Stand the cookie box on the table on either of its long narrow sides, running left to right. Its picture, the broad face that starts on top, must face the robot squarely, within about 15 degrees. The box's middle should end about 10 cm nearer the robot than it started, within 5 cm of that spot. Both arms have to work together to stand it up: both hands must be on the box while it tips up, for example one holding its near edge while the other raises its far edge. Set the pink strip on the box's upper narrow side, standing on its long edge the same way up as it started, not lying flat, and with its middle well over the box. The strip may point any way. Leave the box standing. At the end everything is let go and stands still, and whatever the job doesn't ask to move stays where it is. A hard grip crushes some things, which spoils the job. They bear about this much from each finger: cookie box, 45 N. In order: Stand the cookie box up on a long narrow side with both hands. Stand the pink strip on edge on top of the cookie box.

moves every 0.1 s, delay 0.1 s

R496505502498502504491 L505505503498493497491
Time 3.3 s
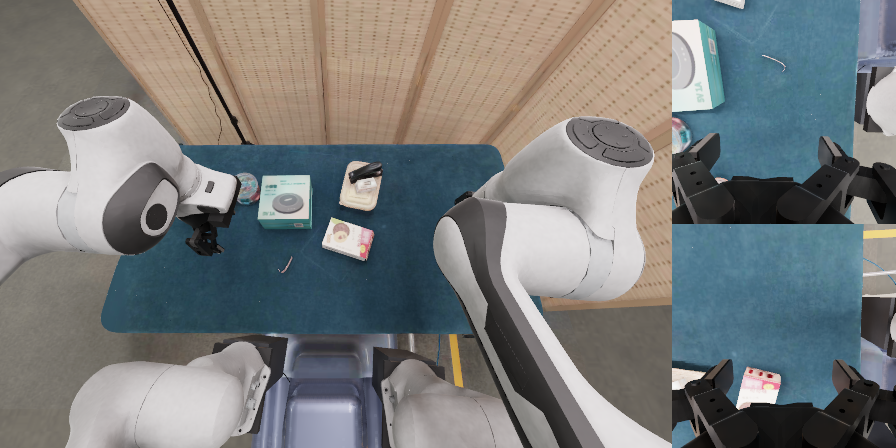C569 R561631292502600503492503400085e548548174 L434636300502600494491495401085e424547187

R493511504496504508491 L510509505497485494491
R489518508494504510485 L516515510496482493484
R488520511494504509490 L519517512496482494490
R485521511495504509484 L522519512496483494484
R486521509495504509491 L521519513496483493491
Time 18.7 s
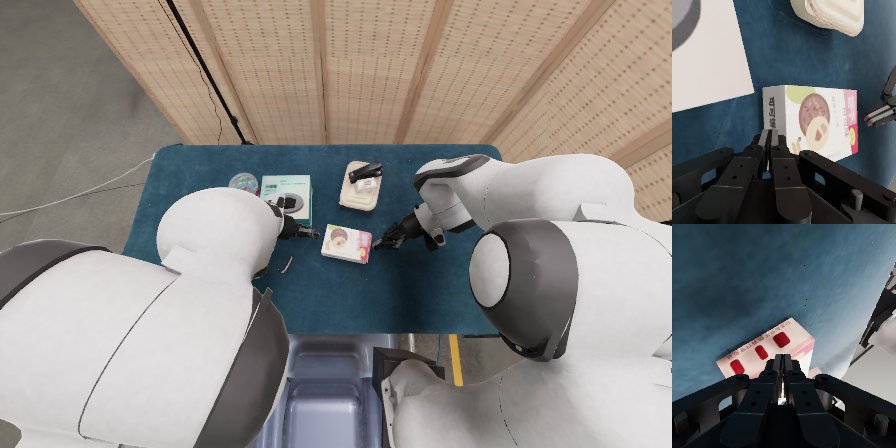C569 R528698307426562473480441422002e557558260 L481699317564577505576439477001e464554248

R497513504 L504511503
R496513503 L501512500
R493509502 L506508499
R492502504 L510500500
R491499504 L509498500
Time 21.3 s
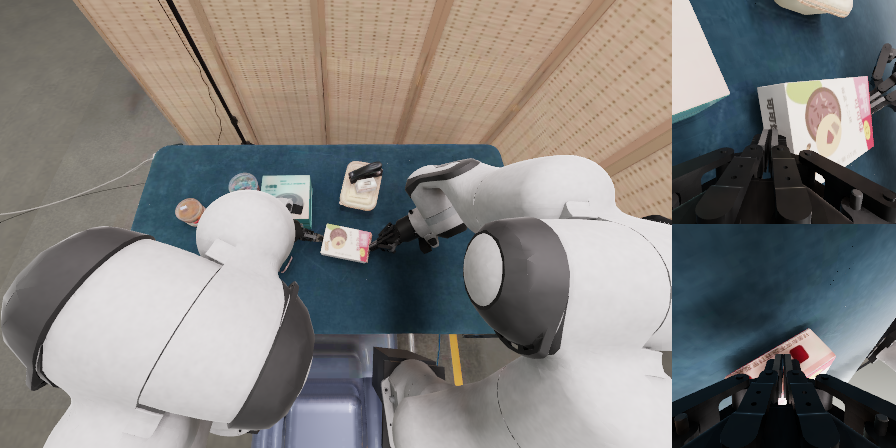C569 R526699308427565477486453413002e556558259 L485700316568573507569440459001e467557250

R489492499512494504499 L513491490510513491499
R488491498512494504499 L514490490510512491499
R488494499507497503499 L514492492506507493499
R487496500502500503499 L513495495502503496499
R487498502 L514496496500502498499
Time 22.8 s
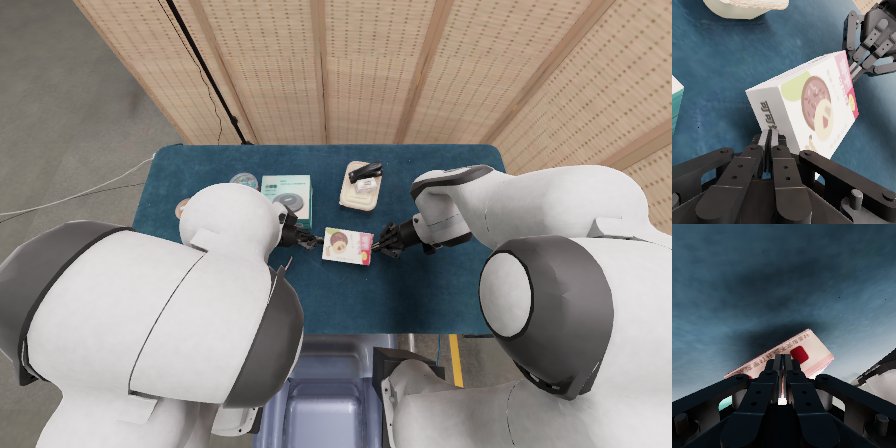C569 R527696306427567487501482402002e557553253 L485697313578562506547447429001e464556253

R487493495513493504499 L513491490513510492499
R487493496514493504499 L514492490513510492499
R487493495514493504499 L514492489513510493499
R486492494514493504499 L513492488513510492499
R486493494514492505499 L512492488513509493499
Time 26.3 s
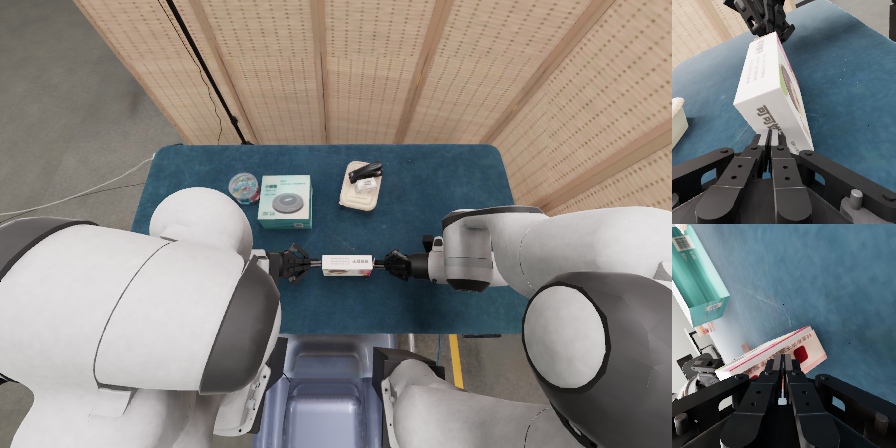C569 R531693293418555515543577452002e561548242 L480693295589544514493541409001e455552252

R523492501500500500516 L488492501492489507499
R520489500500500500530 L494491500490486510499
R519487500500500501521 L493491502490486509499
R512490501500500501530e502497492 L493494501494491505499e452487482
R509488501500500501521 L494495501494492505499
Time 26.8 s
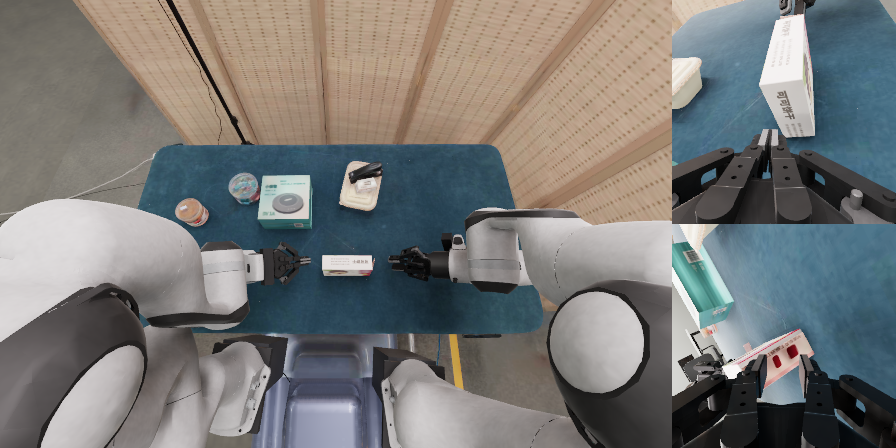C569 R542688294418555516543577452038e563546237 L474689296578558524509528404001e432543241

R509486500500499500514 L493496499491489507499
R512478501500500500522 L490493501489485510499
R512476500500500500517 L490491500490485509499e454502482
R507477499500500500531 L489495498490486509514e480502488
R505478499500500500522 L492495498490487509505
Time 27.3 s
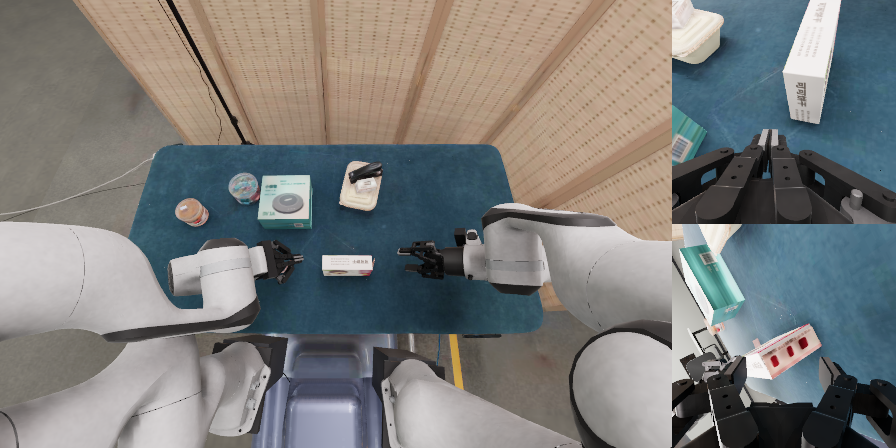C569 R546679294418556515543577453071e562543230 L469687296562573529529513405004e411543234

R503486500500500501514 L491494499489486509508
R501496499499500501506 L490494499489486509500
R500503500 L490496497489486509509
L489497497490486509505
R501499502 L490500497490486509509
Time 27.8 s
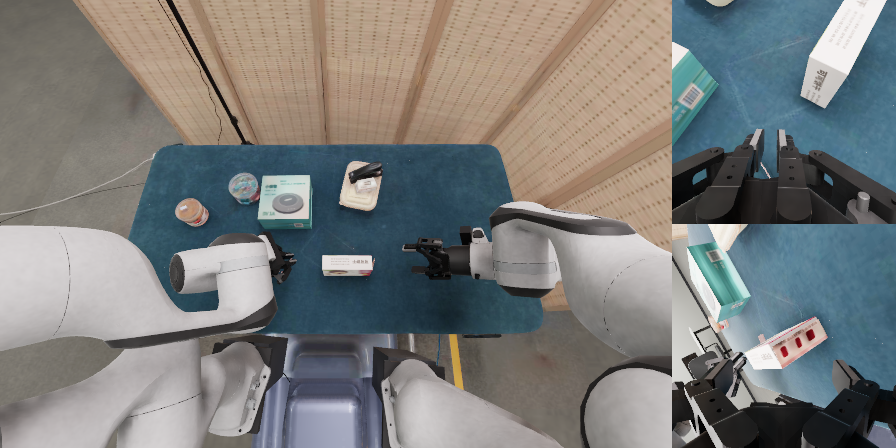C569 R547675294418555515543577452085e561542225 L462685295541587527552502415017e409544235

L490503497489486509505e499505523
L492508497489486509509e505506531
L493509500489486509505
L495512500489487508508
L496513500489487509505e519511538
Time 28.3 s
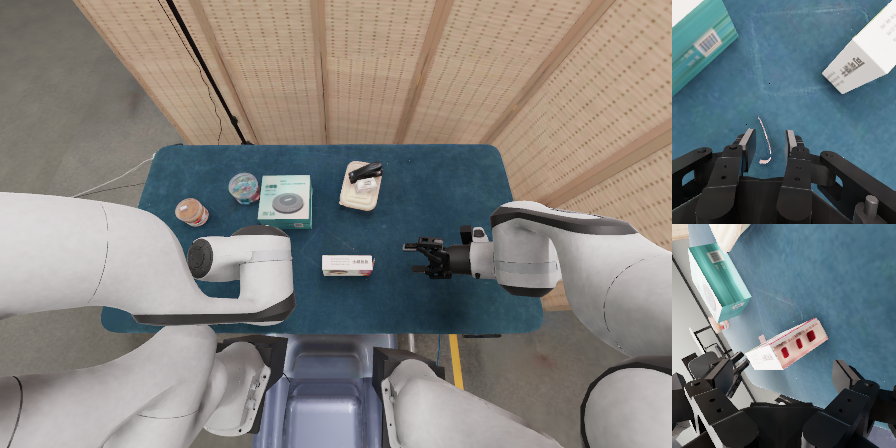C569 R547675294418555515543577452085e561542225 L458688294520596518572498431028e412546247

L498512502490487508508e520511534
L499510502492489507500
L499509501493491506500
L498510500493492505500
L498509502493492505500
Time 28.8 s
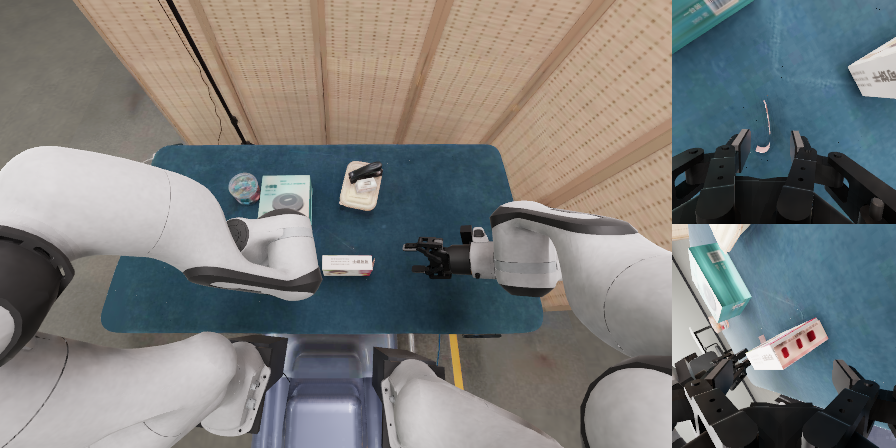C569 R547675294418555515543577452085e561542225 L457693294506600506585498447036e418552261

L500508502493492506500e513513522
L500506501495494505500e515508514
L502503502498498502500
hold
L496502498
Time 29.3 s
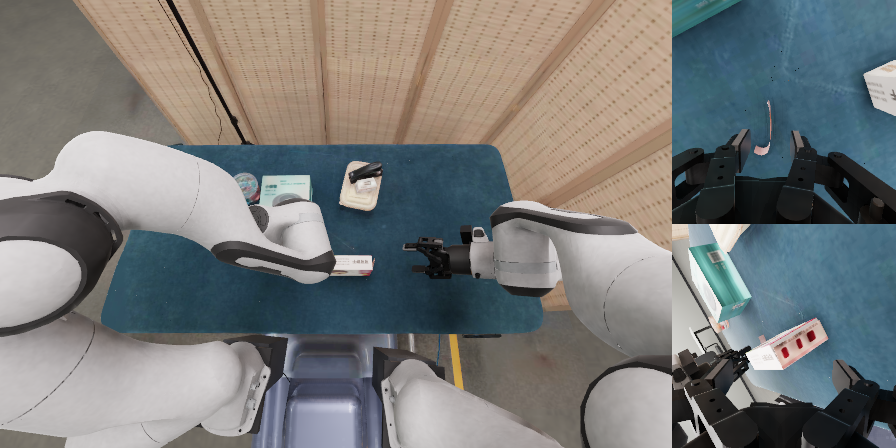C569 R547675294418555515543577452085e561542225 L457695295500600500589500455036e421556268

hold
hold
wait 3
L499504500503500495500
L499507500505499490500
L496509499507499487500
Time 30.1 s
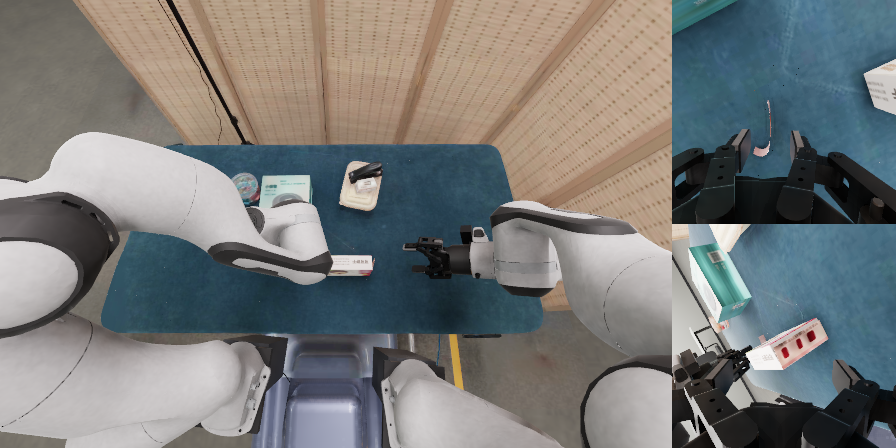C569 R547675294418555515543577452085e561542225 L457697295507600503589495455036e420555266

L497509499507499488500
L501509500507500488500
L501508499507500489500
L499505500505500493500
L498505500502500498490
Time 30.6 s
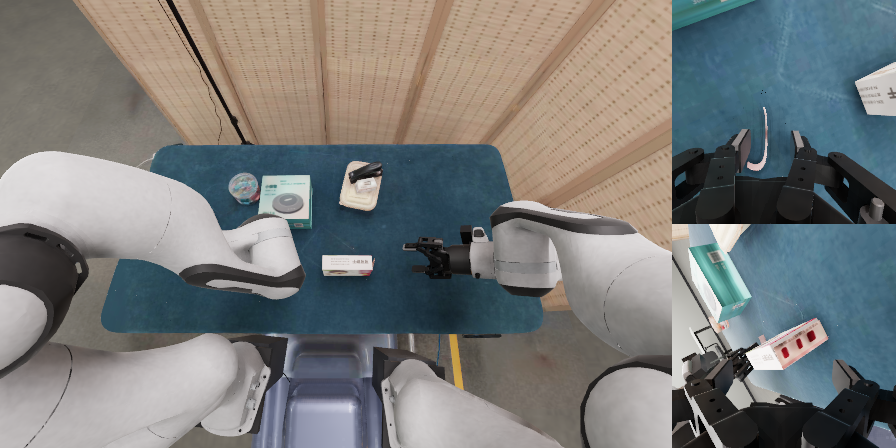C569 R547675294418555515543577452085e561542225 L456701295527595515587482454036e420549258

L500505501500500501490
L501507501500500500492
L500507501
L499505501
L500502501500500501474
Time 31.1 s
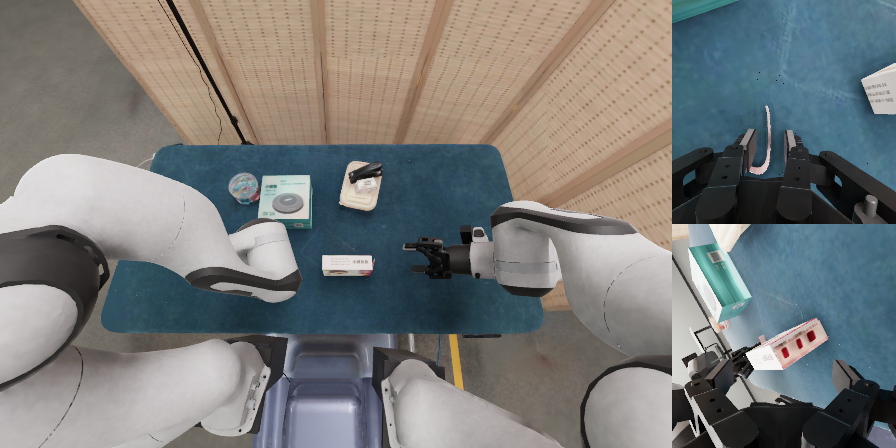C569 R547675294418555515543577452085e561542225 L457704294527595514587482454025e424549258

L500500502500499501475
L499500501500499500478
L499500500500500500488
L499499500
hold
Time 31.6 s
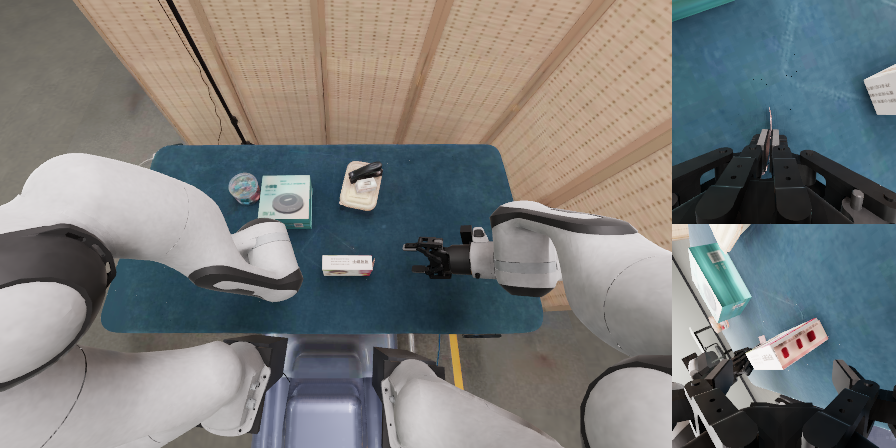C569 R547675294418555515543577452085e561542225 L456704295526595514587483455003e424549258

hold
hold
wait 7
L501488501501502500497
L502475501501505500497
L506457500502511501497
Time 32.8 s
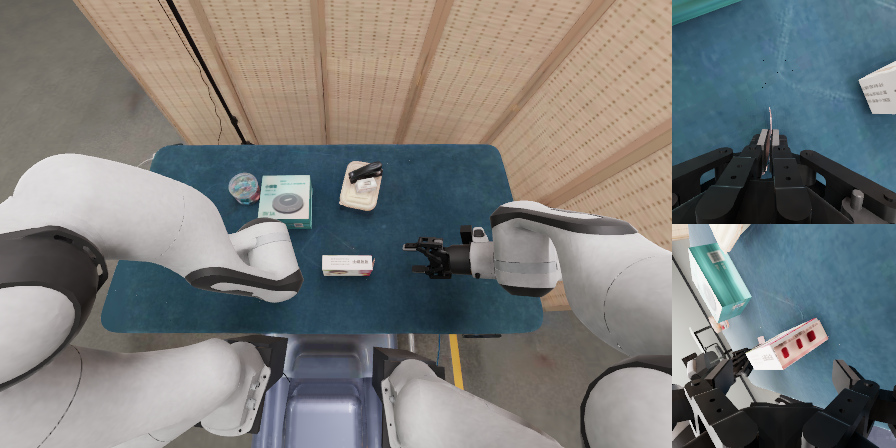C569 R547675294418555515543577452085e561542225 L457702295526595514586483453003e421550257

L512447498502517502497
L525441498503521502497e442512491
L532440498504521502497e462511496
L540455495503520502497
L543470493502519503497
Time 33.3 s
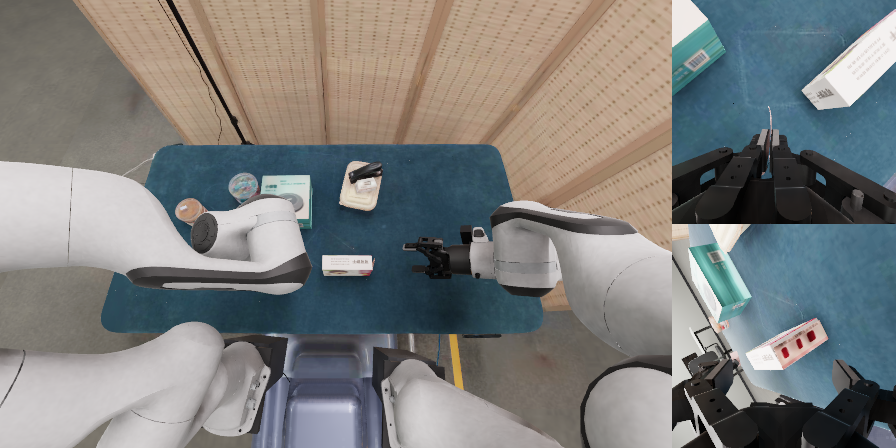C569 R547675294418555515543577452085e561542225 L469675295527596511566490425003e401552254

L543481494501516503497
L538487497502513502497
L532493499502512502497
L519497497500507501497e524494499
L522500500501507501497
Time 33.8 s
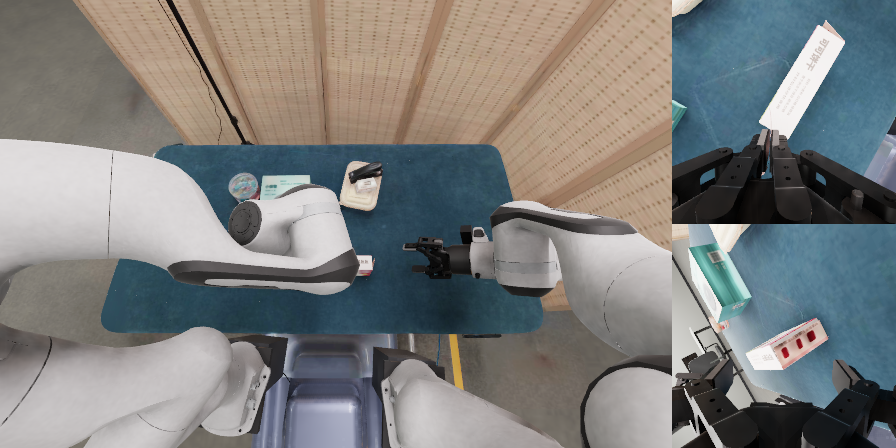C569 R547675294418555515543577452085e561542225 L488668293526596508547494412003e413551258

L527504499502511501497
L536506496501512501497
L524502498501507502497
L512509501501506502497
L508516500501507501497
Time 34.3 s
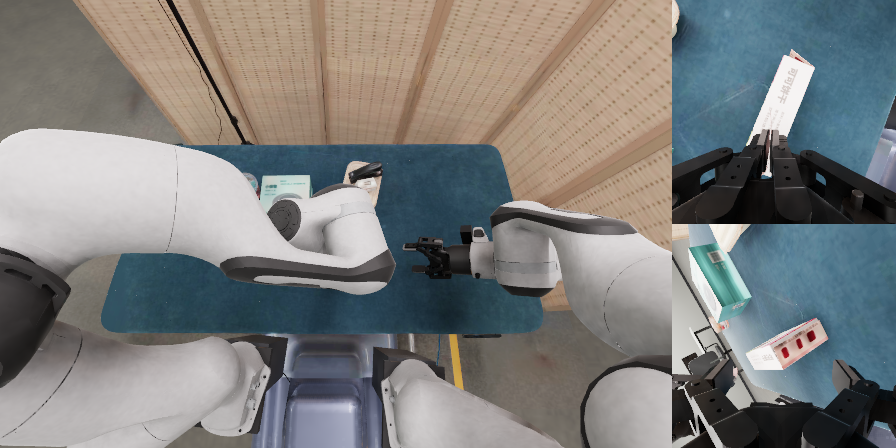C569 R547675294418555515543577452085e561542225 L499669292525597507533498406003e425551261

L512519499500507500497
L511514499500505501497
L507509501501504501497
L505508499501504501497
L505507499500503500497
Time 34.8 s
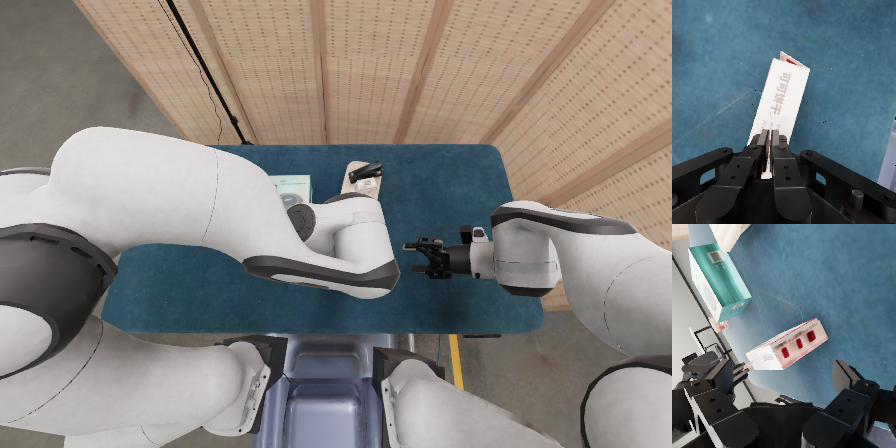C569 R547675294418555515543577452085e561542225 L503676292525597505523499403003e430554265

L505508499500502500497
L503508500e508502502
L502508500
L501506499
L500503500
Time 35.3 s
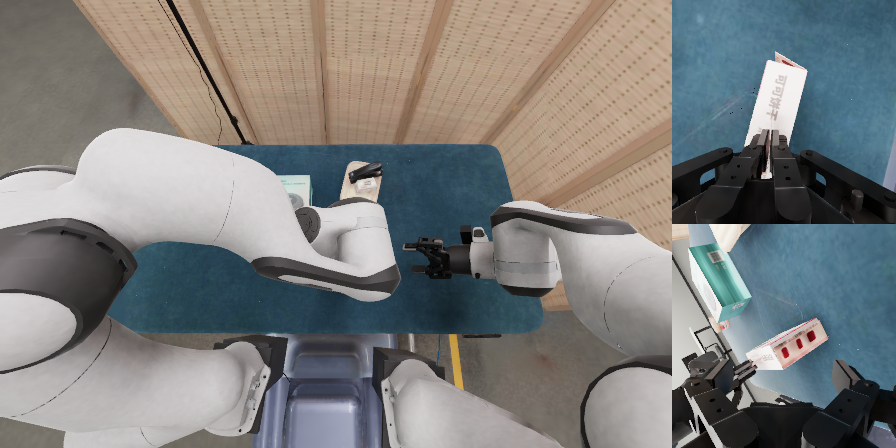C569 R547675294418555515543577452085e561542225 L505679292525597505522499402003e432555266

hold
hold
hold
L500501499500501500521
L500501499500501500521
L500501500500500500519
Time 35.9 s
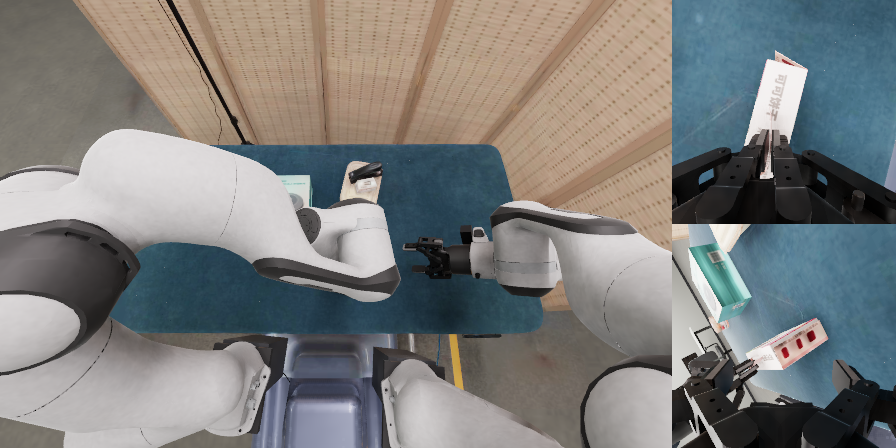C569 R547675294418555515543577452085e561542225 L505679292525597505521499402014e432554266

L500500500500500500510
hold
hold
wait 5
L498489500500500498512
L496479500501500497512
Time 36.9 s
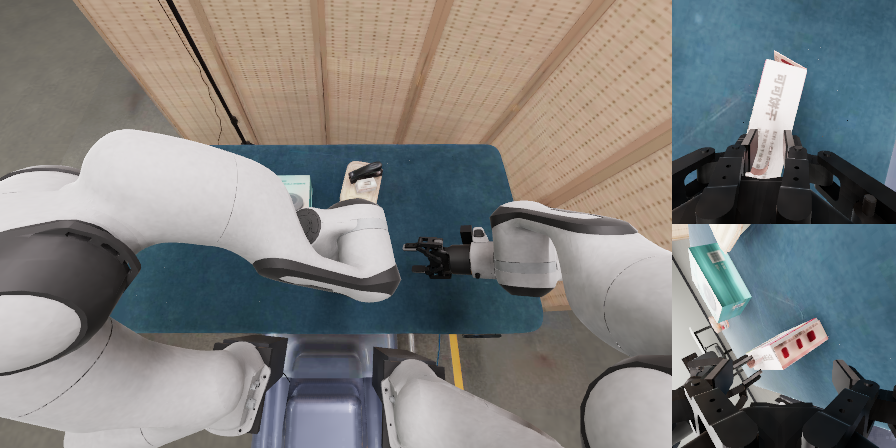C569 R547675294418555515543577452085e561542225 L505679292525597505521499402025e431554265

L483466497501500496522
L473461493501500496513
L467469490501500495524
L466479492501500496515
L470488488500500496512
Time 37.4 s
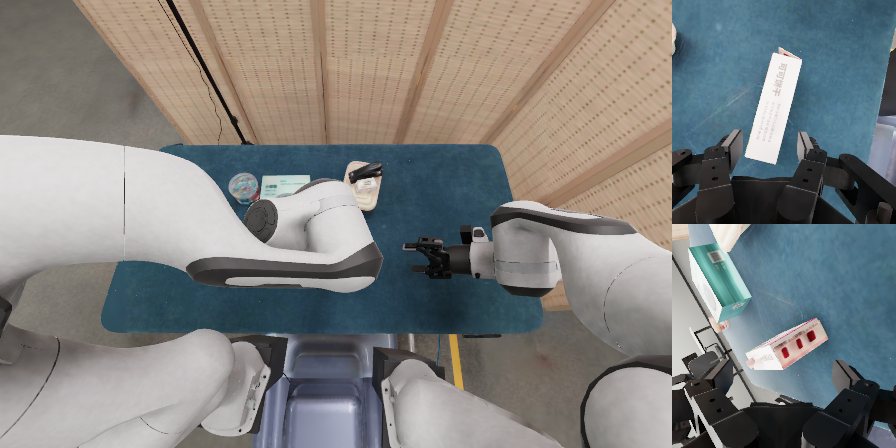C569 R547675294418555515543577452085e561542225 L492663289532595507522500402055e413549254

L470490489500500496517
L468492491501500497512
L468495490501501497509
L481496494
L486498495500500498513
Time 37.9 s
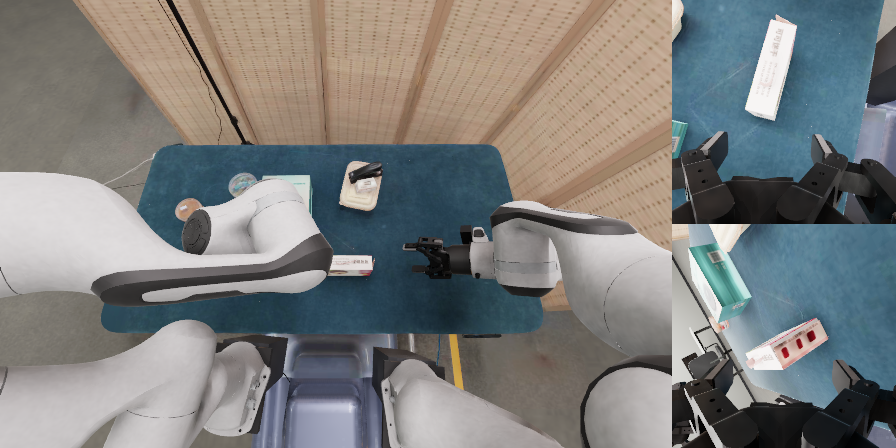C569 R547675294418555515543577452085e561542225 L477659285536593507521499402072e397550243

L487500495500500498513
L485500495501500498510
L487500496
L491500497
L493500498
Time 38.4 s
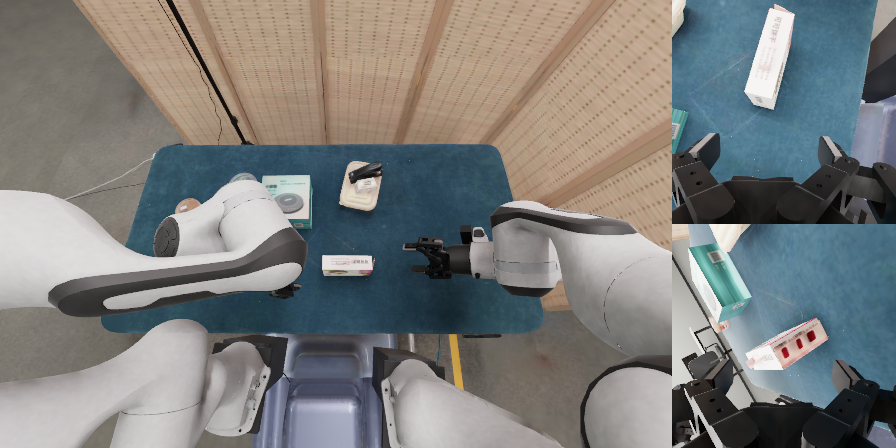C569 R547675294418555515543577452085e561542225 L472659283538592508521499402085e390551237

L493499499
L492500499
L493500498500500499500
L494500497
L497499498
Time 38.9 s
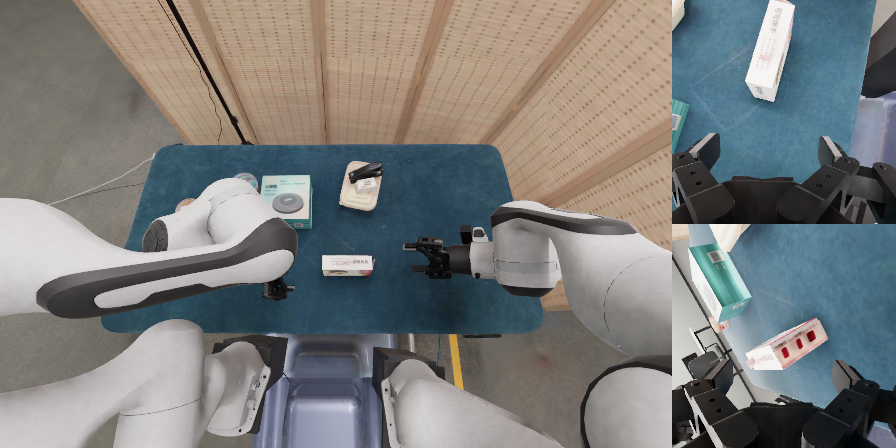C569 R547675294418555515543577452085e561542225 L468659282539592508521499402085e390550233

hold
hold
hold
hold
hold
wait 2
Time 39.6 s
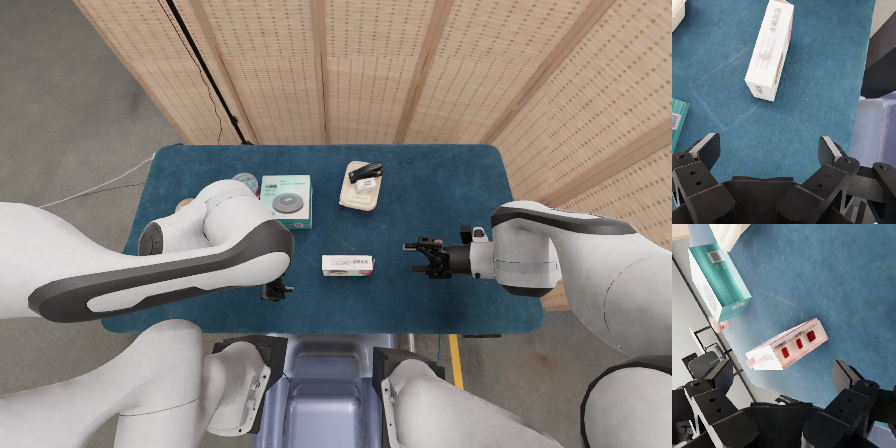C569 R547675294418555515543577452085e561542225 L468659282539592508521500402085e389551232

hold
hold
hold
hold
hold
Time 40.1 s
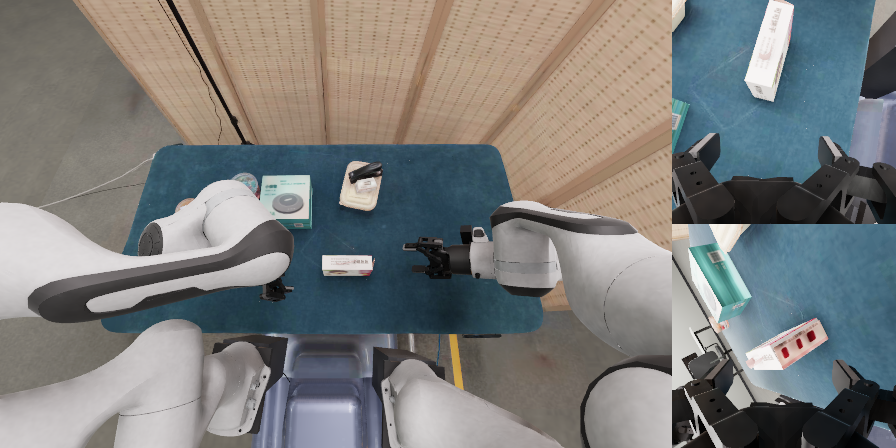C569 R547675294418555515543577452085e561542225 L468659282539592508521500402085e388551232

hold
hold
hold
